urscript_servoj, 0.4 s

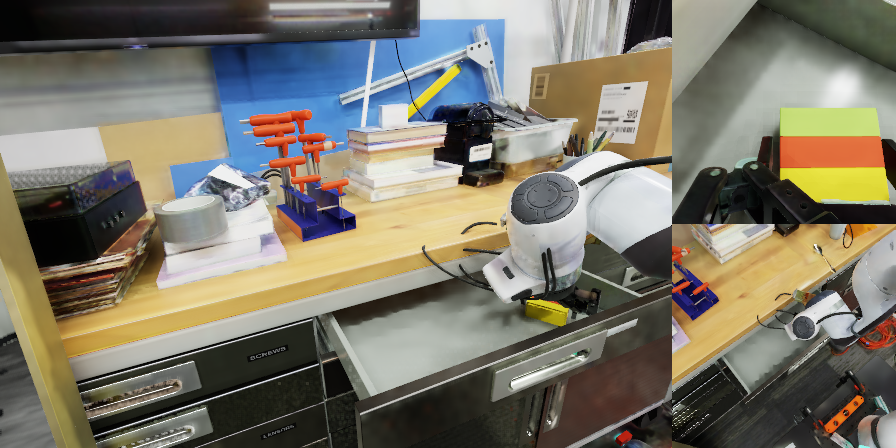R joints -28 21 19 -139 -104 146 -37, 493 -122 201, 33 -51 -79, -84 -54 0, 78. Camera 89 381 598, 91 -23 -35, -27 -96 -8
servoj([-0.4843, 0.3613, 0.3317, -2.4341, -1.8085, 2.5477, -0.6496])
rq_move(28)

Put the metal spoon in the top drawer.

servoj([-0.5086, 0.1094, 0.3424, -2.5235, -1.4766, 2.6388, -0.8963])
rq_move(30)
